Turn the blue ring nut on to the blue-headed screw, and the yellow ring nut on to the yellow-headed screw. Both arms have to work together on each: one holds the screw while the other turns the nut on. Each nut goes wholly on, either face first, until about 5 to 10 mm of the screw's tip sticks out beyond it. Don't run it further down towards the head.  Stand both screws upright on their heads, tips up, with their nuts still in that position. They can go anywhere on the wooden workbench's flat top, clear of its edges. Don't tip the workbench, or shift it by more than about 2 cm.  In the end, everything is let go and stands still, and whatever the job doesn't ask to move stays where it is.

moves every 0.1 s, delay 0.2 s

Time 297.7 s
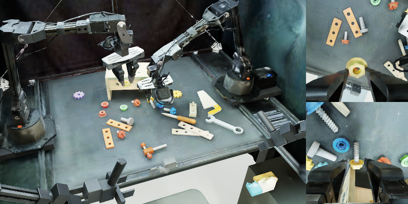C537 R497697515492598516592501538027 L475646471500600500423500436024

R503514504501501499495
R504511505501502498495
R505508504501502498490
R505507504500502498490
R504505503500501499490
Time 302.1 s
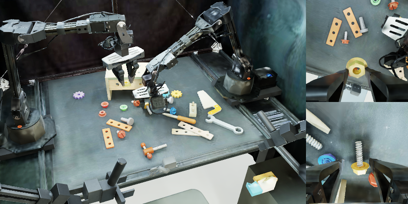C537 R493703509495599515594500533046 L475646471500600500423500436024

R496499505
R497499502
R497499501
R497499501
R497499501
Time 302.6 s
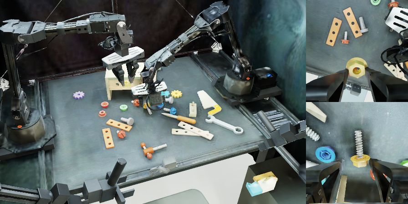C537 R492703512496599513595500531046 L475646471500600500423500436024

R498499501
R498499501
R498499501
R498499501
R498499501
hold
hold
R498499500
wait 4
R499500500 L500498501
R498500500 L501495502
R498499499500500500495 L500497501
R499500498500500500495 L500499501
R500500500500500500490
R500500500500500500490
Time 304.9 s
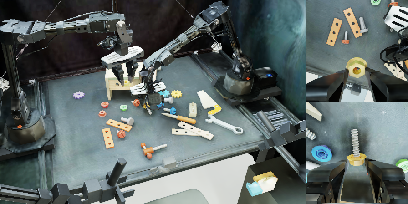C537 R490703512495599512595501531027 L475646471500600500423500436024

R499494498500500501490
R500484495499500502495
R500475492499500502495
R496464483492508513495
R493459476486516523505
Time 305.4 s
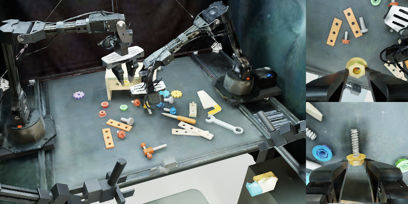C537 R490701512495599512595501531025 L475646471500600500423500436024

R490461467475524533500
R487466461467528537500
R485469459460528536500
R485470458456526534500
R486476459454522529500
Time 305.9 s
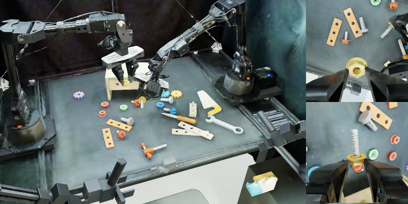C537 R484687501456589490590543491025 L475646471500600500423500436024

R487480460453519526500
R489481459452513524500
R490481460451510522500
R489477462448506521500
R488473461447502522500
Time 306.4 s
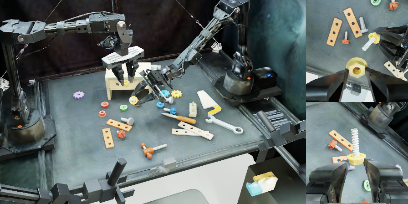C537 R476676484418542461556545430025 L475646471500600500423500436024

R492477469456499518500
R495479474464497515500
R499488484479497508500
R502493490490498505500
R502496494496499502500
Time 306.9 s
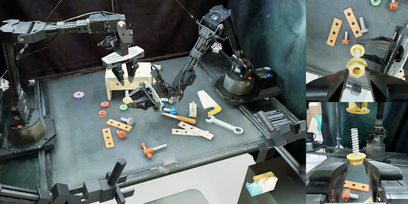C537 R471667472412490453547503412025 L475646471500600500423500436024

R503498495
R503499498
R502499498
R502499499
R503500498
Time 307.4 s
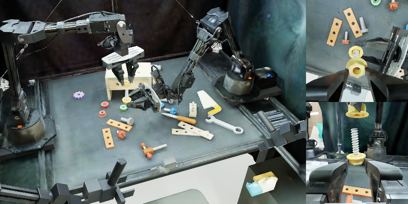C537 R470666471413485454547500412025 L475646471500600500423500436024

R502500498
R502500498
R502500499
R502499499
R502499499
R502499499
R502499499
R502500499
hold
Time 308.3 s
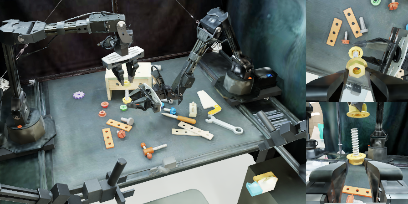C537 R471666470413485453547499412025 L475646471500600500423500436024

hold
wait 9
L502501498500500501500
L503502498501500502500
L504503496501501503500
L504504495502501504500
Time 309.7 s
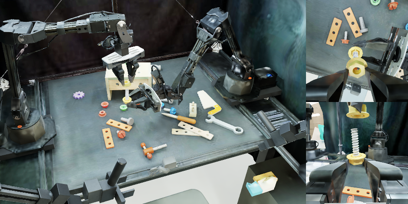C537 R471665470413484453547499412025 L475646471500600500423500436024

L502503496501500503500
L501501497
hold
hold
L500501500
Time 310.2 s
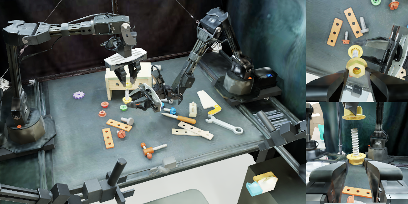C537 R471665470413484453547499412025 L477647470497600502423498436024

L498501500
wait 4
L498503499
L497505498500501502500
L498506497
L498506497501501502500
L498507498
L498507499
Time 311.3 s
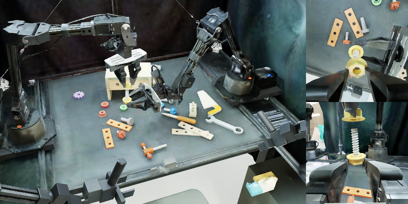C537 R471665470413484453548499412025 L476647470496600502423498437024

L498508500
L498508500500500500500
L498508500
L497508501
L497506500
